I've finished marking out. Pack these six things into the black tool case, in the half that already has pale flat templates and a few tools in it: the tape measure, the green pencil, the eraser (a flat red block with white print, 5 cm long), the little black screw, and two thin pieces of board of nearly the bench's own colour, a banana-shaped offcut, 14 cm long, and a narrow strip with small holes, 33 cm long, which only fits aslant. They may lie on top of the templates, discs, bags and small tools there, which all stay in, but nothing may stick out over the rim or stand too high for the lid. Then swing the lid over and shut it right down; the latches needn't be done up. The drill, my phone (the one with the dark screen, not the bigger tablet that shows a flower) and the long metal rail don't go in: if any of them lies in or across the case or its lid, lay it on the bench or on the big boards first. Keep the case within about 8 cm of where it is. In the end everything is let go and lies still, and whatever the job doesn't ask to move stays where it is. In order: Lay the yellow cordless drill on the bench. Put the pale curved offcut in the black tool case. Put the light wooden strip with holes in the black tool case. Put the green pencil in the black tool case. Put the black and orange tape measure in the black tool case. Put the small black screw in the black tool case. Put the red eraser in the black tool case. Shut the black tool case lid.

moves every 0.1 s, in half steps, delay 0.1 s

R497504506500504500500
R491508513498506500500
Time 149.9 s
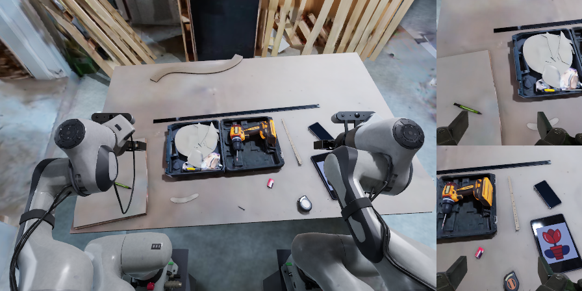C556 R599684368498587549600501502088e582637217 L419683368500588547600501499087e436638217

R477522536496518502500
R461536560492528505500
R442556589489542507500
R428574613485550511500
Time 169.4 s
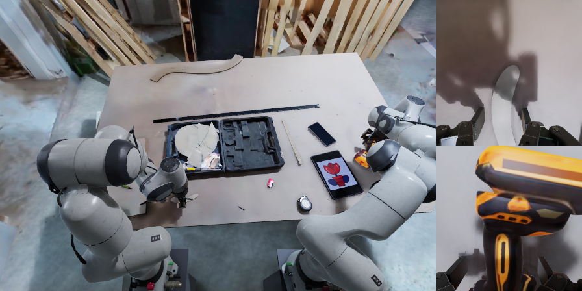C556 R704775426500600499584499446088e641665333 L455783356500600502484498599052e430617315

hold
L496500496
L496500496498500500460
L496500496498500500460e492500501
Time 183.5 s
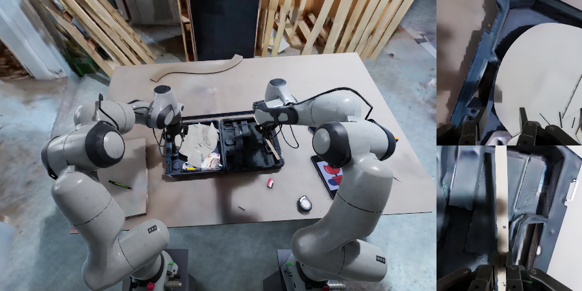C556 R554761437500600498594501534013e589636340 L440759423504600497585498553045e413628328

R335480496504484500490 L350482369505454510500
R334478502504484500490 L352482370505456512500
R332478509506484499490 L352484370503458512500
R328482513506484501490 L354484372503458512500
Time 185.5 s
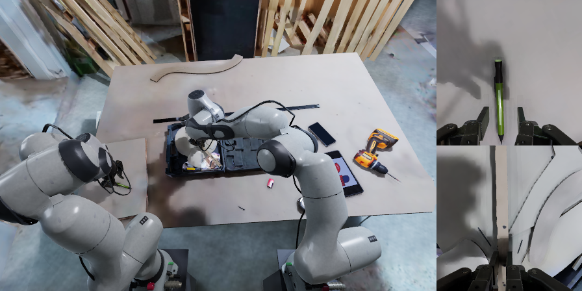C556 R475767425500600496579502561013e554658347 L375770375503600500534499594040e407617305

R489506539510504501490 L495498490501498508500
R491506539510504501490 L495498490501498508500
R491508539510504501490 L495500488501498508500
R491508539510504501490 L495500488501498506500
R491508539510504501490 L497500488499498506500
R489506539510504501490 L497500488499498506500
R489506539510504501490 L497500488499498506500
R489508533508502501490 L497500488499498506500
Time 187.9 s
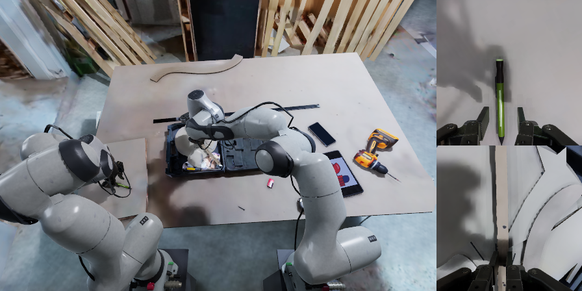C556 R474768431500600501580500560013e553661348 L374771375501600500534499594040e407618305

L496492496
R498498498500500500527 L498498496
R498498498500500500527 L498504496
R498498498498500500527 L498506496
R498498498498500500517 L498512496
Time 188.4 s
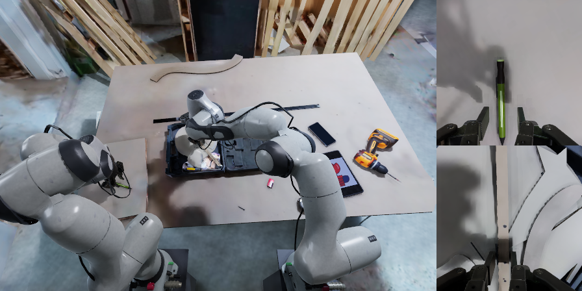C556 R474768431500600501580500560036e553661348 L374771374500600500534500594040e407618305

L500516498
L500518500
R500500496 L502522502
R502500496 L505526506
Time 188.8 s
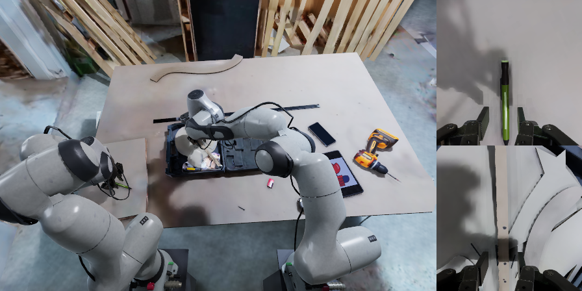C556 R474768431499600501580500560040e553661348 L373772373499600500533500594040e407618305

R502498496 L507524507
R502498496 L507524507
R502498496 L507522507
R502498496 L505522508
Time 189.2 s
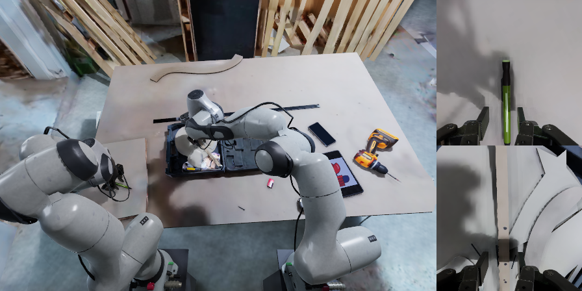C556 R474768431499600501580500560040e553661348 L374774372499600500533500594040e405619306

R502498496 L503520508
R502498496 L503520510
L503520510
L503518510
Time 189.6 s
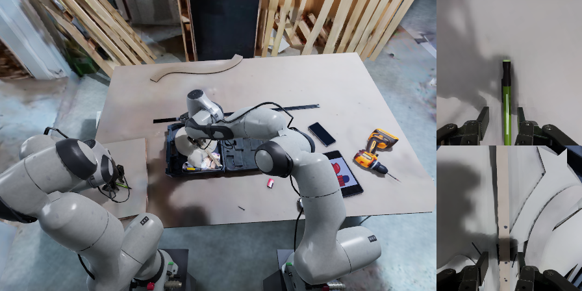C556 R474768431500600500580500560040e553661348 L374776372499600500533500594040e405619307

L503518512
L503518512
L503520512
L503522512
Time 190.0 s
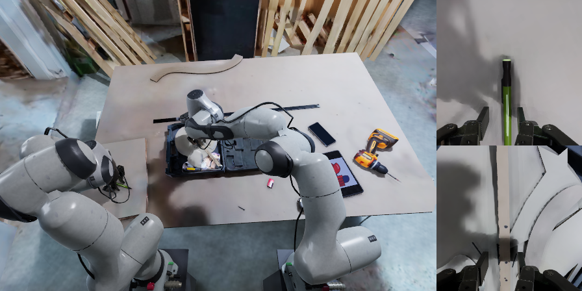C556 R474768430500600500580500560040e553661348 L374777372499600500533500594040e404620307

L501522512
L501524512
L501524512
R500500500 L500500500500500500500
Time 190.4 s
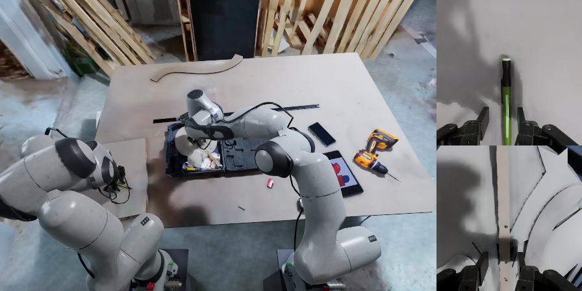C556 R474768430500600500580500560040e553661348 L374777372499600500533500594040e403620308

hold
hold
hold
L500500500500500500460
L500500500500500500460
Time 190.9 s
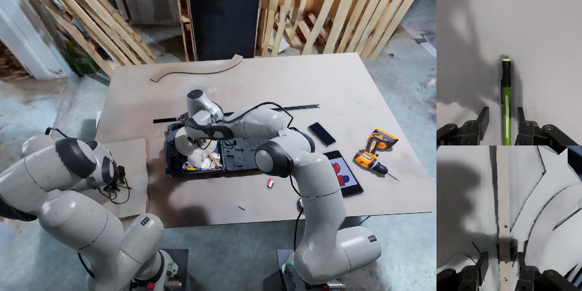C556 R474768430500600500580500560040e553661348 L374777372498600500533500594038e404620308

L500500500500500500462
L504504500500500498479
L504498498500500498490
L504498500500500498490
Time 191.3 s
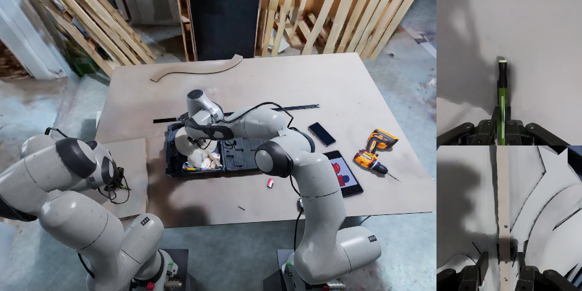C556 R474768430500600500580500560040e553661348 L373777372498600501533500594010e404620308

L504498500500500498490
L504498500
L504498500
L504498500
L504498500
L504498500
L504498500
L504498500
L504498498
L502498498
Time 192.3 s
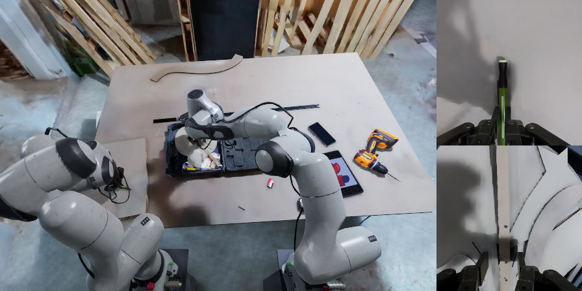C556 R474768430500600500580500560040e553661348 L374777372499600501533500595010e404620308

hold
hold
hold
hold
hold
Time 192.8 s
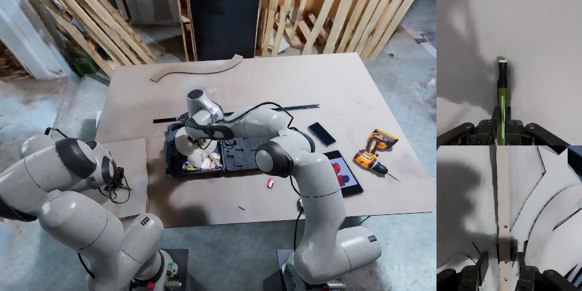C556 R474768430500600500580500560040e553661348 L374777372499600501533499594010e404620307

hold
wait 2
R500492500 L500490498
R500482500 L500480498
R511454491 L511452507
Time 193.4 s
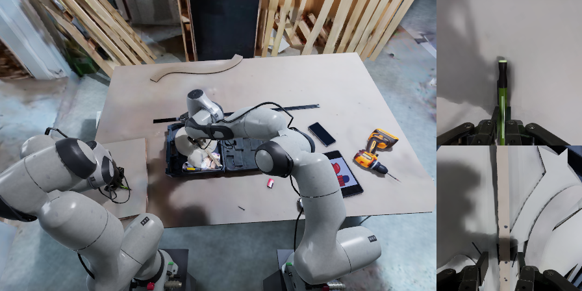C556 R474767431500600500580500560040e553661348 L374776372500600501533500594010e405619307

R525430484 L519426514500504502490
R564420456498502498505 L555416535500516504490
R604418429495504494505 L587414553501528506490
R644442397493504493509 L619436570499536506490
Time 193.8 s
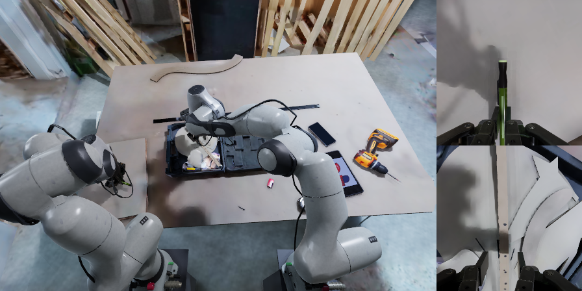C556 R477760430499600499580502559044e557654346 L381767376501600501539499592010e412616304

R668464379493506493500 L638458580498540504490
R679484368495506492508 L644476590500542502490
R685494363497506492500 L645486598500540500490
R685498363497508492508 L642488606500540500490
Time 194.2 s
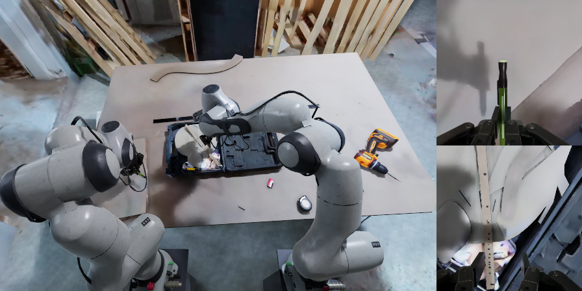C556 R494756419501600495581502558051e567640340 L401762385499600500557501582010e421614304

R681496364497508494505 L640492614500538500490
R679494368497508494509 L641498620500538498490
R677492370499508494505 L643504622500538498490
R676490372499508494509 L643510624500538496490e472548599
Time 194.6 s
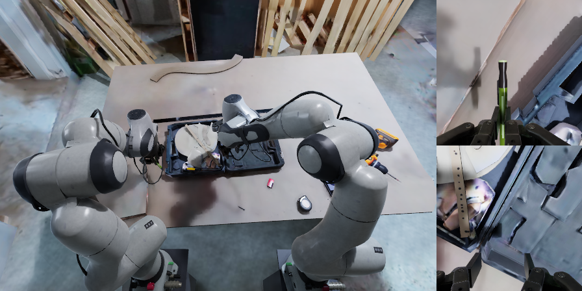C556 R521757401503599490582503556062e576625326 L426758398498600500576502565010e424615309

R674490372501510494500 L645512626500538496490e477556606
R672490375501510494508 L644512626500538498490
R674490376503510494500 L640514626500538500490
R674490378503510494508 L636516629500538502490
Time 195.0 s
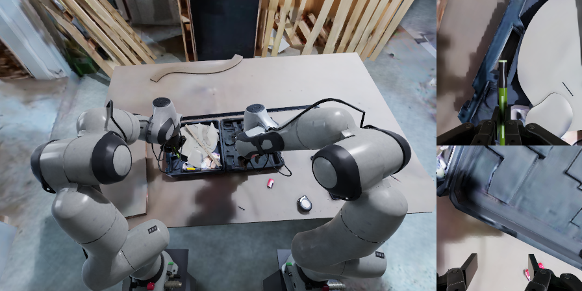C556 R543758385505599486584504555070e580616311 L450755412500600500589500546010e424620319

R674490382503510494505 L634520629500538502490
R674490382503510494509 L634524631500538502490
R670490383503510494505 L634526631498538502490
R666492383503512494509 L624538628498538502490
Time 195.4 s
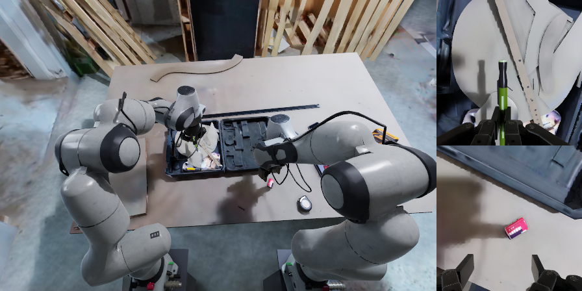C556 R567758370507598482585503553079e581612297 L473753425500600499596500527010e427628331

R662494383503512494500 L613550623500538502490
R651504390506510495508 L582570607500528502490e549614600
R641514395505510494500 L556586589500518504490e546608586
R615530414505508494505 L522592570503508506490
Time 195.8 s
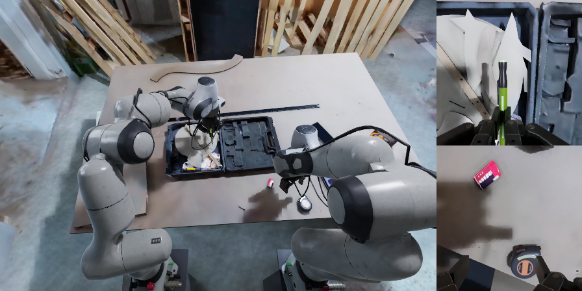C556 R589760356508598480587503549087e581610288 L491755436502600498600498510010e432639342

R590544430505506494500 L505590556503504508490
R556548451506502495500 L490578545503500508490
R533550467506502497500 L483568540505500508490
R516548479 L481556538505500508490
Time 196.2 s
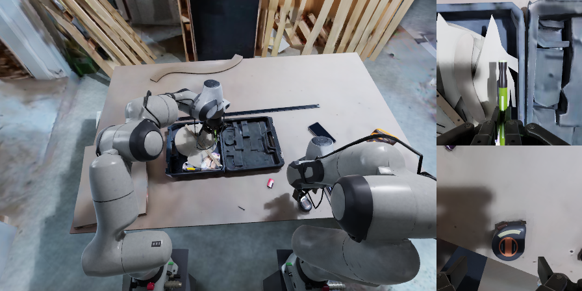C556 R599765349510598481588501548088e583610287 L494763438503600497600498508010e434645347

R511544483 L483548536507500507490
R509536485 L485542535507500507490
R507528485504506498500 L487540533507500507490
R507518487504506498500 L487540533507500507490
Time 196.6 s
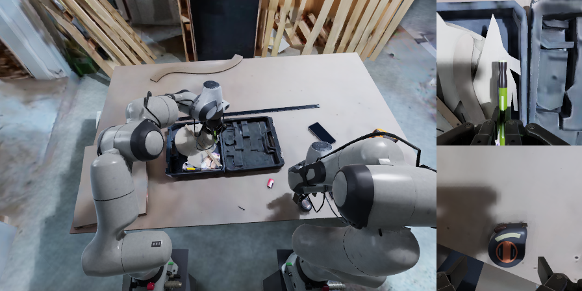C556 R599770349509598481587502549088e585610292 L493764438503600496600498508010e434647348

R509510489504506498500 L487540533507500507490
R509506489504506498500 L487540533507500507490
R511504491504506496500 L485540533507500507490
R509504491504506496500 L490538529505498506490
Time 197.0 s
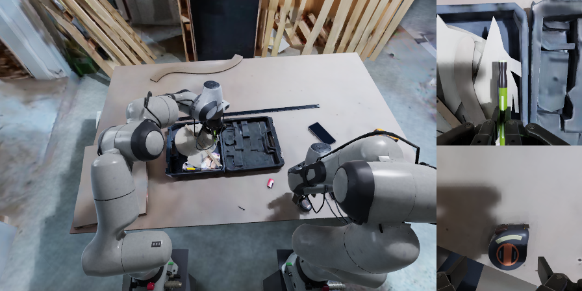C556 R599771348509598480587502549088e586610293 L492765440501600498600500507010e435648349

R509504491504506498500 L496530520
R509504491504506498500 L499522516
R509504491504506498500 L497514512
R509504491504506498500 L495512512
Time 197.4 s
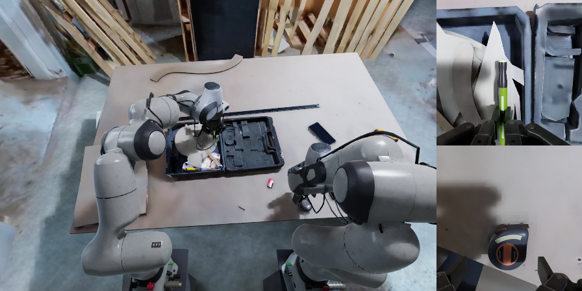C556 R599771348509598481587502549088e586610293 L492768441501600497600500507010e435650350

R509504491504506498500 L495512510
R509504491504506498500 L495512508
R507504489504504498500 L495512508
R505504488 L495512508
